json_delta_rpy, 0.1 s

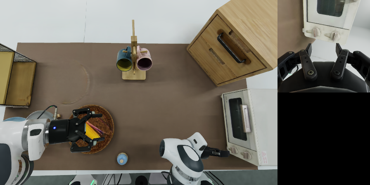R 278 -416 132, -15 -95 -26, 11 -28 95, 60. L 431 145 303, 5 -90 -42, -89 -23 38, 87. Camera 486 14 758, 16 -1 -99, -1 -100 1

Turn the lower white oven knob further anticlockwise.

{"done": true}
